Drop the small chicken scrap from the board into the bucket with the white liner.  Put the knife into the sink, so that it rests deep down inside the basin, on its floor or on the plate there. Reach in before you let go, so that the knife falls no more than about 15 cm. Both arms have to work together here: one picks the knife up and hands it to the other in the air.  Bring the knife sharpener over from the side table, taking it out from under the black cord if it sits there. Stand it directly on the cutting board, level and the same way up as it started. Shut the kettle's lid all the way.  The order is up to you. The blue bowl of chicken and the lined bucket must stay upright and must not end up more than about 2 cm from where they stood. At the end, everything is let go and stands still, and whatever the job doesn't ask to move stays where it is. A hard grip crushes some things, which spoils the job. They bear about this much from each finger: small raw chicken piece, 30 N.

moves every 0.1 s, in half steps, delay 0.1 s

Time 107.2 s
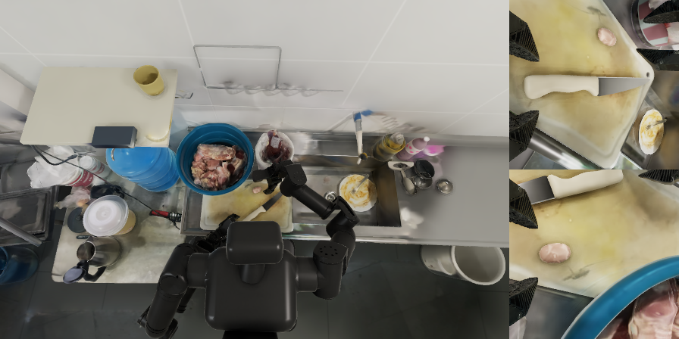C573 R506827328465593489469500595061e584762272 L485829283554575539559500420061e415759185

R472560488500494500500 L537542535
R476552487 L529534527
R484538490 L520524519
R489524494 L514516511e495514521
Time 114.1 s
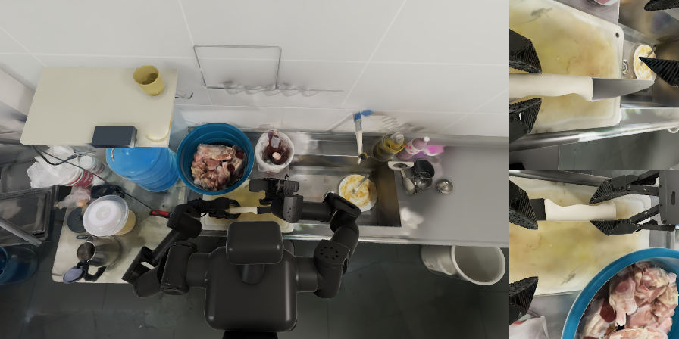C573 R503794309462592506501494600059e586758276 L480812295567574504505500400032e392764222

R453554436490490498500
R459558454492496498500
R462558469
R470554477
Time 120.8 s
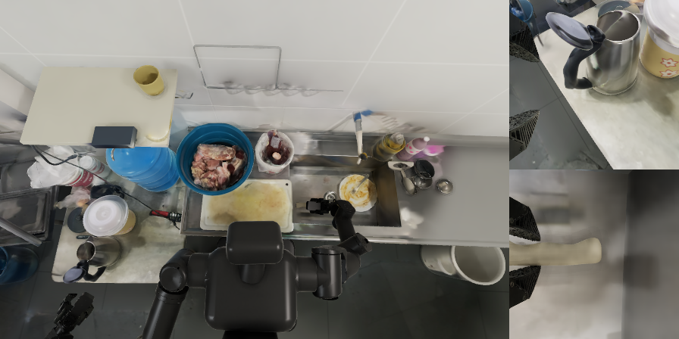C573 R582895313470594518507483598032e592769247 L304808197466589530573545448059e406730172

L430520519500488510500
L451516516501490506500
L476510507
L492504507
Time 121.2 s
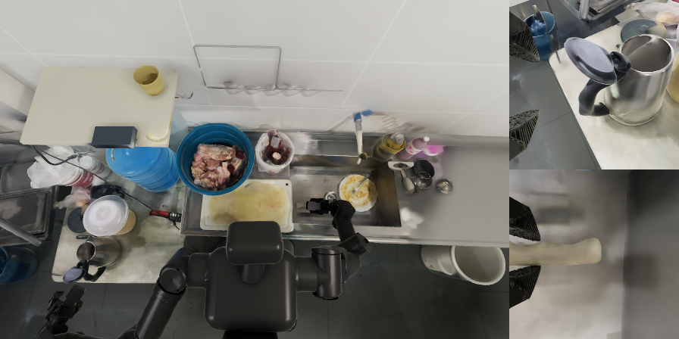C573 R582895313470594518507483598032e592769247 L290811200457587526574550454059e398733177

hold
L502504500
L502504500
hold
hold
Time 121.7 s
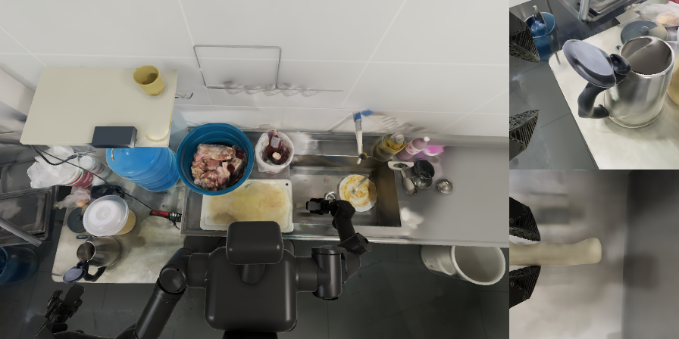C573 R582895313470594518507483598032e592769247 L289811200457587526574550454059e397733178

hold
R502500500500500498529 L497514512500500500460
R502500500500500498529 L493526523500502500460
R500500498500500500526 L490530545500502500460
R503502495500502500512 L488530557500500500467
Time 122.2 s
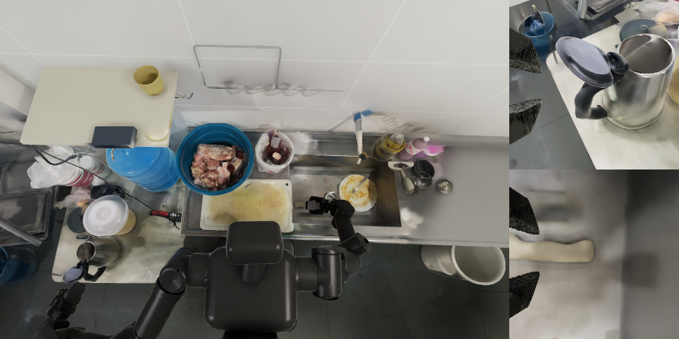C573 R582895314470594519507483598052e592769247 L288815203457587526574550454028e396734179

R503502497 L494490564502502500478
L500448564502502500490
R502470500 L501436568
R502440500500500498500 L502444576
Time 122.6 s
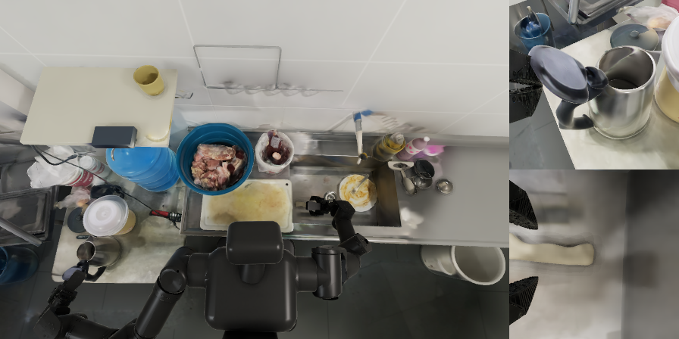C573 R582894313470594519508483598059e594768245 L288812214458587526574550455000e396736181

R505408497501500496500 L504462585
R504390491499500494500 L505474591
R504380491 L508492596
R500380490499498496500 L508508596
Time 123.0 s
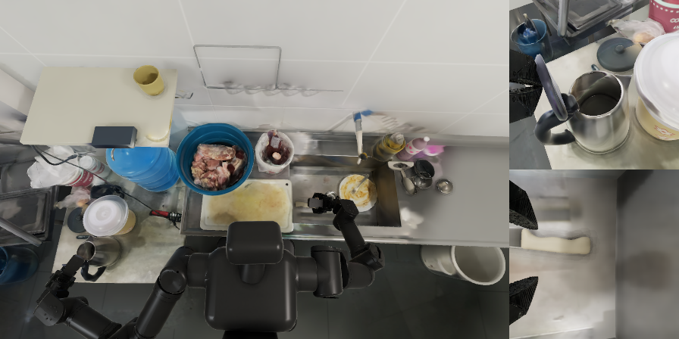C573 R583875314474594519508482598059e604762233 L288805230457586526574550455000e396738182

R506382491499498494500 L510526584
R504380493e537450461 L512536576
R505380495499498496500e534452467 L510538556
R503382495499500494500 L509538543
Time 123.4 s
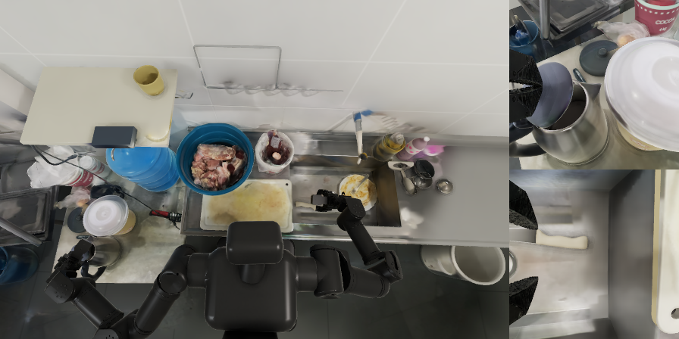C573 R584850314476595518507483598059e614751225 L289810245457586526573550454000e393742187

R503392497 L505530522
R501404496501500496500 L504522511
R503432497 L499514504
R499450496 L500510502
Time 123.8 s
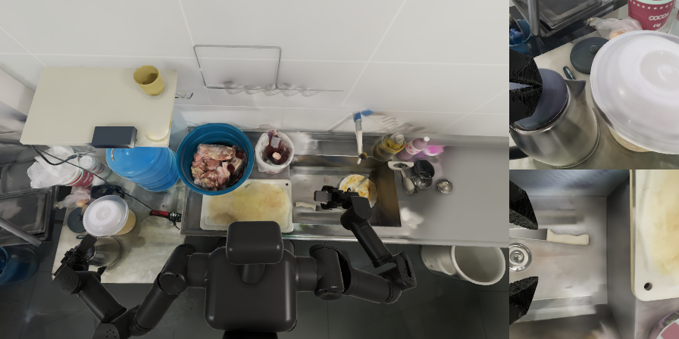C573 R585829314480596519508482598059e619743222 L290816249457586527573551454000e392744190

R501476494 L502508500
R500492498 L502506498
R499502496 L504506499
L505506497
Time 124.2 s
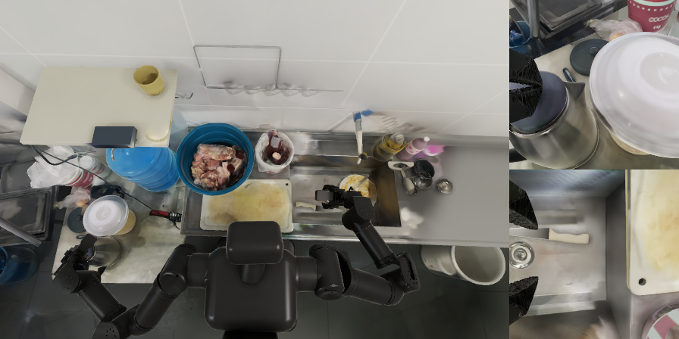C573 R585824313480596519507482598059e620741221 L290816250456586527573551454000e392744190

L505506497
L504506499
L504506499
L504506499
L504506499
L504506499
L504506499
L504506499
L504506499
L514480503497504495540
L525456509495508495540
L557474531490522492540
L587504552486534489532
L604526560483538486520
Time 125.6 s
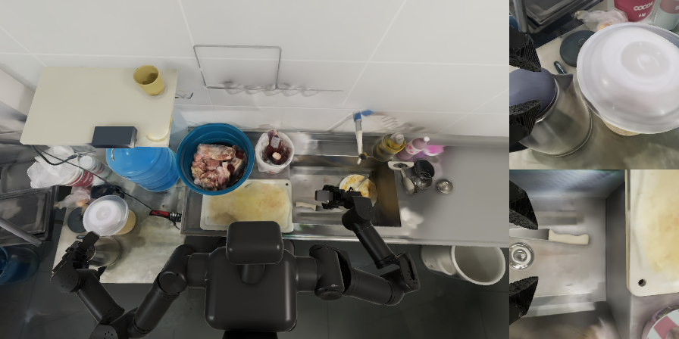C573 R585825313480596519507482598059e620741221 L299813253465590526571543444041e392742188

L603530562481538486511
L603530562481540484500
L603530562483540484500
L603532562483540486500
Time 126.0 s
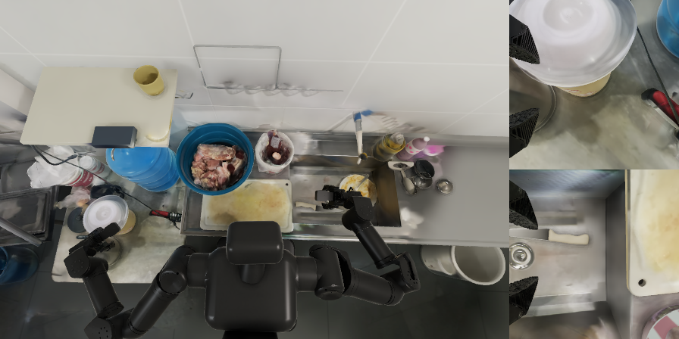C573 R585825313480596519507482598059e620741221 L321820265483596520556526422056e389740190

L605532562483540484500
L607532562483540484500
L605530564483538484500
L607530564483540484500
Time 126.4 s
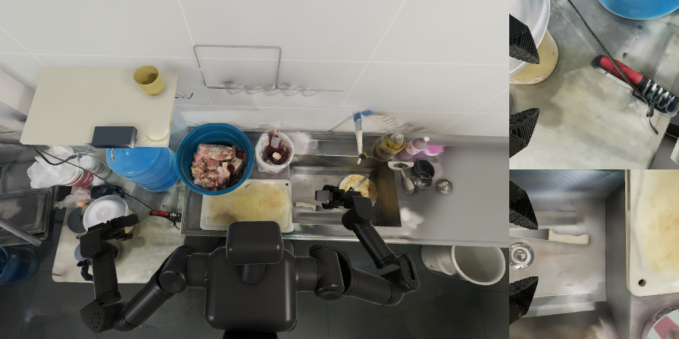C573 R585825313480596519507482598059e620741221 L343828276499600509535509407056e382738198

L605530564483540484500
L603532562483538484500
L601532563483540484500
L592528557485536486500
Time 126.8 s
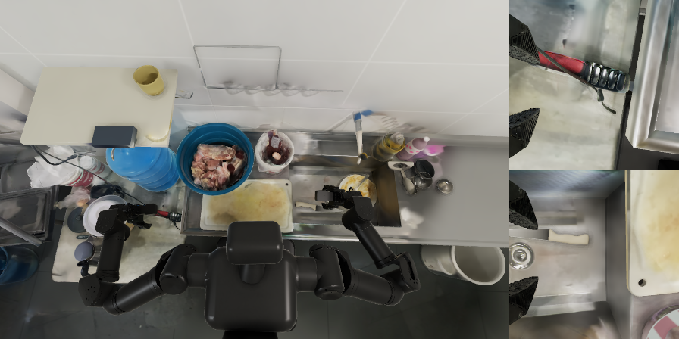C573 R585825313480596519507482598059e620741221 L365835288512599495508494400056e375738214

L579524552488530489500
L558516542492522492500
L539508535495518495500
L522502523498510498500
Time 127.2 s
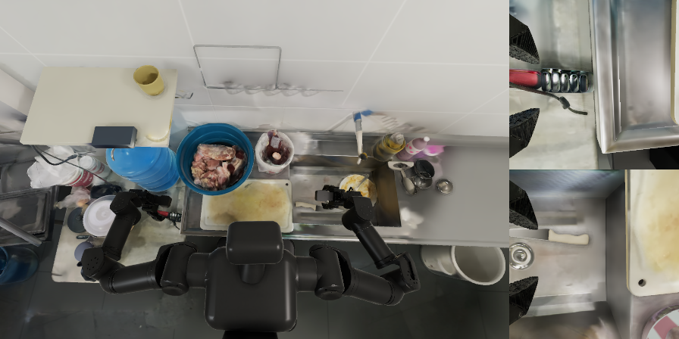C573 R585825313480596519507482598059e620741221 L380841296518597482487484402056e371737231

L505496515
L499496506
L499496506
L499496506
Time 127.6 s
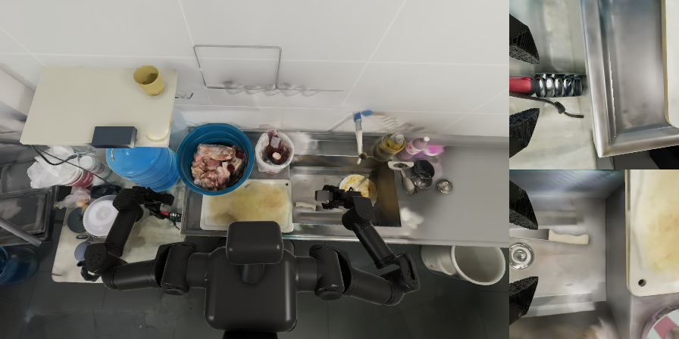C573 R585825313480596519507482598059e620741221 L382841298518597481484484403056e372739233

L499496506
L497498503
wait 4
L514524491508498502500
L529548480518498504500
L548576457518498504500
L554590450520498504500
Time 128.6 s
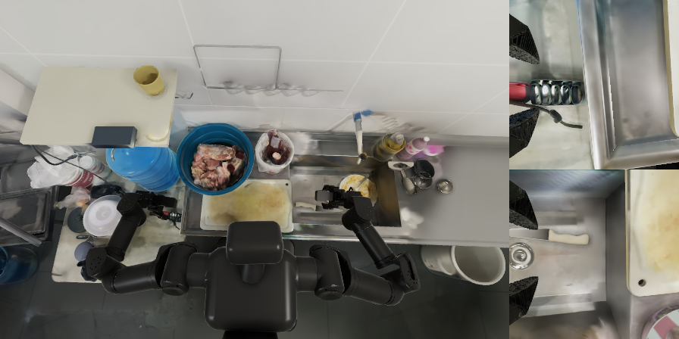C573 R585825313480596519507482598059e620741221 L384847297515598491486493401056e373740229

L543578464512500501500
L528564473
L511546496
L511540498
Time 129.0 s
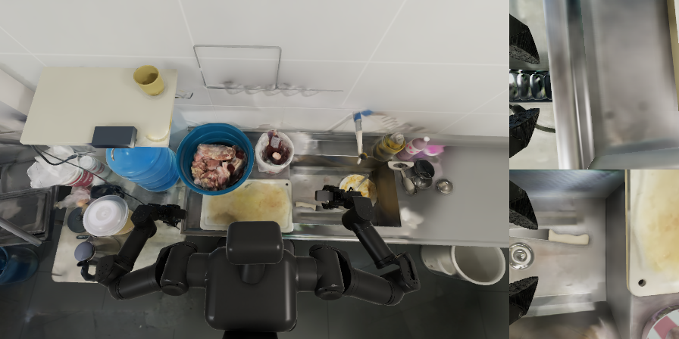C573 R585825313480596519507482598059e620741221 L391861292513599498486500401056e377746223

L506530499
L506522499
L504510501
L504504499
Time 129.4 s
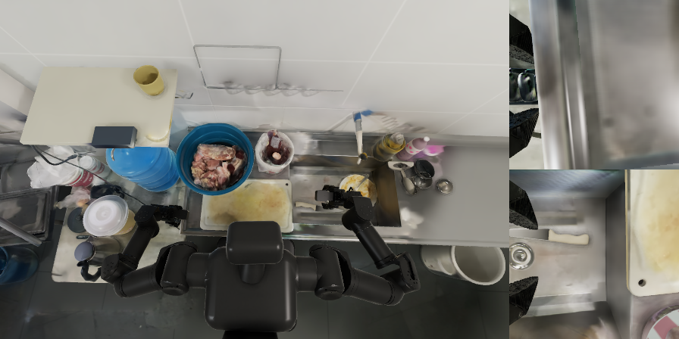C573 R585825313480596519507482598059e620741221 L391867292514599498487500401056e379750224

hold
hold
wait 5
L500500500500500500460
L500500500500498500460
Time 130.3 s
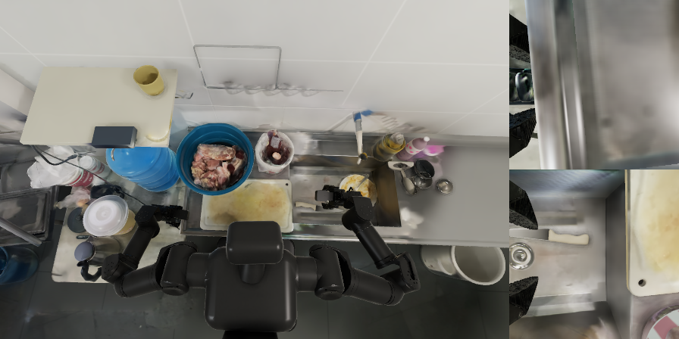C573 R585825313480596519507482598059e620741221 L392867292514599498486500401052e379750224

L500500500500498500460
L500500500500500500460
L500500500500500500460
L500500500500500500460
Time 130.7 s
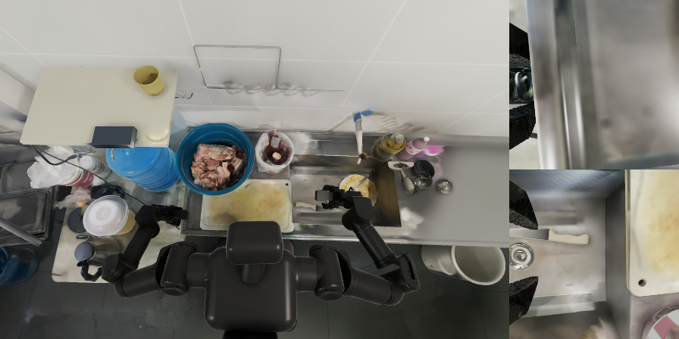C573 R585825313480596519507482598059e620741221 L392867292514599498487500401042e379751224

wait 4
L495500515
L489500530
L483498549
L479498559
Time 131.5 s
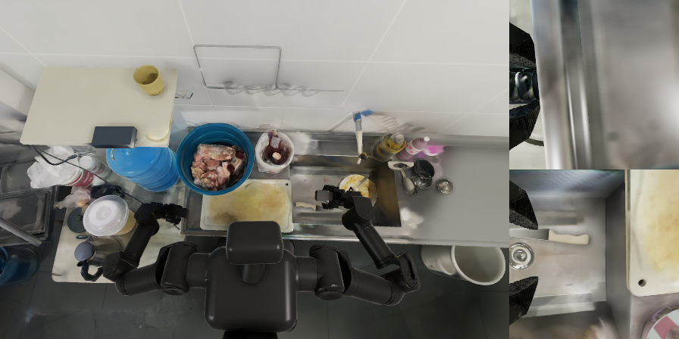C573 R585825313480596519507482598059e620741221 L391867295514599498486500401042e380752227

L477498567
L477498569
L481476559
L483454548
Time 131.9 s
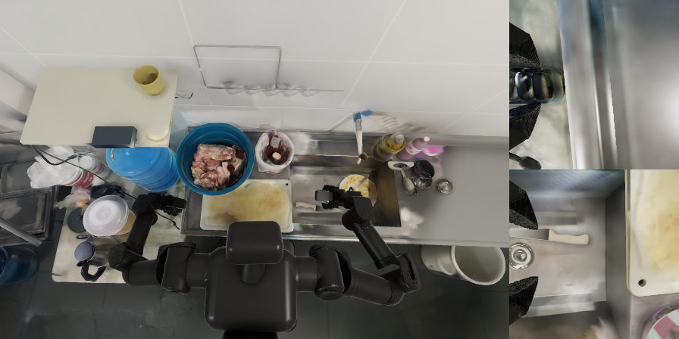C573 R585825313480596519507482598059e620741221 L387866307514599498487500401042e382755236

L488438528
L490430516
L493446503
L496464499e481472492
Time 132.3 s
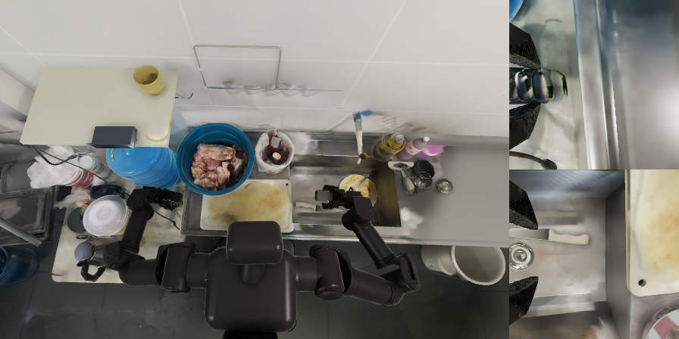C573 R585825313480596519507482598059e620741221 L385855312514599498487500401042e380752237

L498482498e486480497
L496492499
hold
hold
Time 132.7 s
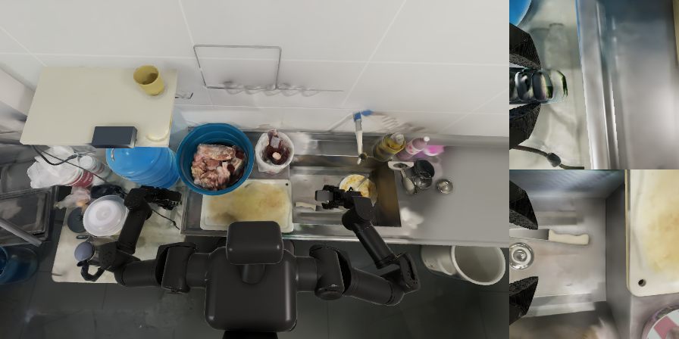C573 R585825313480596519507482598059e620741221 L385852312514599498487500401042e377749236

hold
L504468501
L508436502
L509396506
L512376503
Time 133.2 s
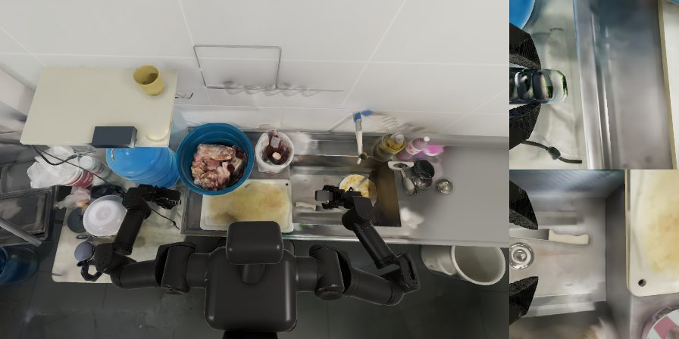C573 R585825313480596519507482598059e620741221 L386843312514599498487500401042e375745234

L526372495500504500490
L540380484500508500490
L572422463498514498490
L598458446497520495490
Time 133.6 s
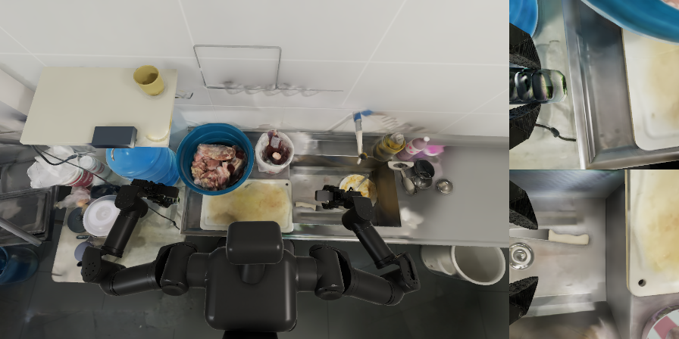C573 R585825313480596519507482598059e620741221 L393819309514599497483499401042e371737228

L611496432495522493490
L613516435497522493490
L619526436495520495490e499498504
L623524443497520495490e494496525
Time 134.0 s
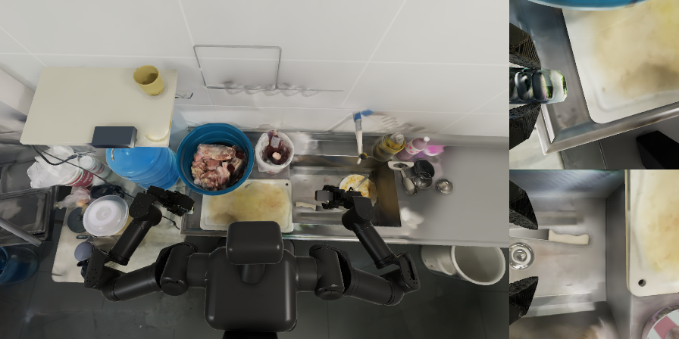C573 R585825313480596519507482598059e620741221 L415818297518598492469498405042e373739224

L624520458498520498490
L630516467500516500490
L634510485504514501490
L645504493504512499490
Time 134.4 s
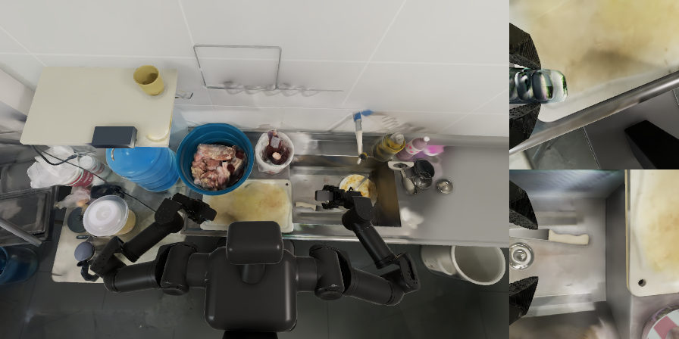C573 R585825313480596519507482598059e620741221 L439823289515598489459496409042e376744232

L647502504504508499490
L648500508506506499490
L643512511506506501490e602580576
L638522506504506501490e602560578
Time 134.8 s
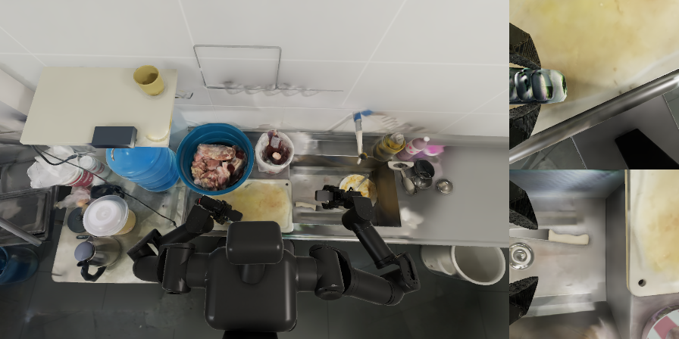C573 R585825313480596519507482598059e620741221 L467824289513599492456499410042e393766240

L589540505503506503490
L547558502
L512546503
L502524498e495494515
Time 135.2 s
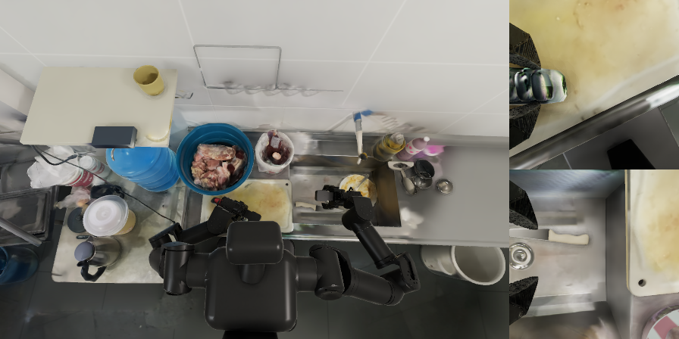C573 R585825313480596519507482598059e620741221 L482833290512599494454500411042e406773248

L500508498e490492516
L497502503
hold
hold
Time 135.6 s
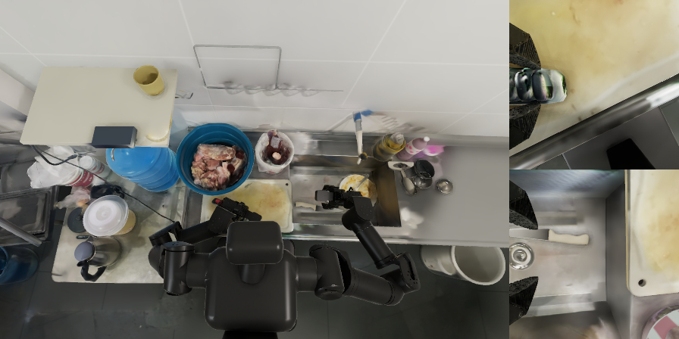C573 R585825313480596519507482598059e620741221 L483835289512599493453500412042e405773250

hold
L500500502500500500529
L500500502500500500529
L500500502500500500527
L500500502500500500513
hold
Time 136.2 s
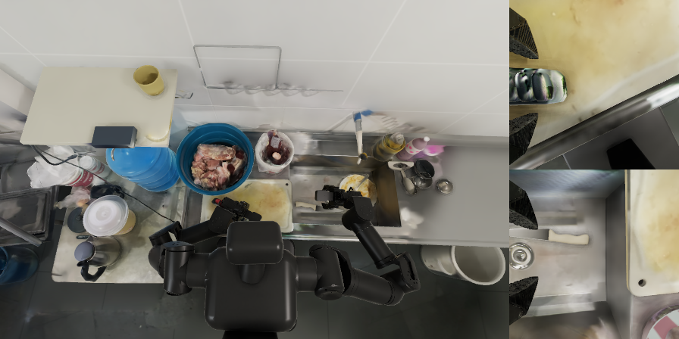C573 R585825313480596519507482598059e620741221 L483835290512599493453500412068e405773250

hold
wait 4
L498476502
L495454503
L490426508503500497500
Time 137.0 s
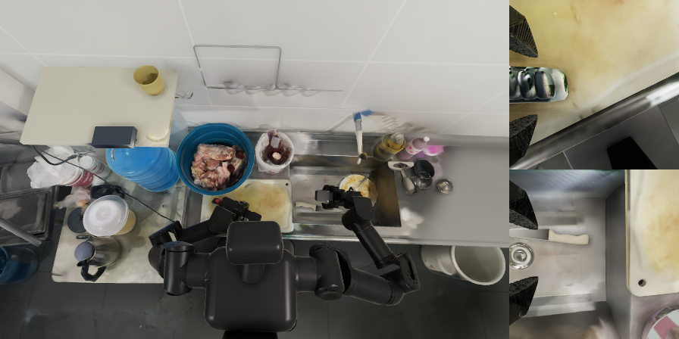C573 R585825313480596519507482598059e620741221 L482832289512599493453499412070e404772251

L484410507502500492500e461466537
L476418509502500482500e431446524
L465432511503500476500
L463450510502498482500
